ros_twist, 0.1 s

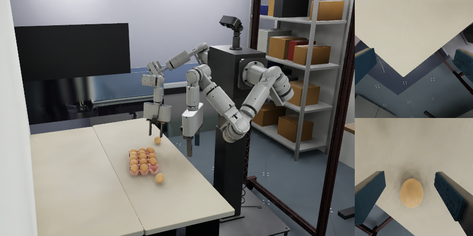R 414 -152 76, 10 5 -99, 76 -64 5, 60. L 418 420 237, -4 -4 -100, -65 -76 6, 94. Camera 954 1672 870, -33 -88 -34, -94 35 0

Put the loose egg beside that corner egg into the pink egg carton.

right_twist: {linear: {x: -0.044, y: -0.057, z: 0.017}, angular: {x: -0.15, y: 0.19, z: 0.15}}
right_gripper: {position: 0.060}
left_twist: {linear: {x: 0.000, y: 0.000, z: 0.000}, angular: {x: 0.00, y: 0.00, z: 0.00}}
left_gripper: {position: 0.094}
